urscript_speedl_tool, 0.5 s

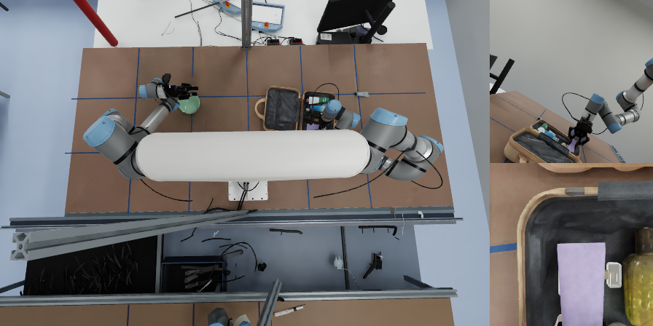R 502 1557 525, 7 100 0, 12 0 99, 34. L -286 1324 667, 100 0 2, 1 -50 -87, 57. Camera 1620, 0 98 18, 100 0 0

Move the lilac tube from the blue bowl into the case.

speedl(in_tool([-0.001, 0.001, 0.001, 0.00, 0.00, 0.00]), a=5) # right
rq_move(255) # right
speedl(in_tool([0.000, 0.000, 0.000, 0.00, 0.00, 0.00]), a=5) # left
rq_move(90) # left
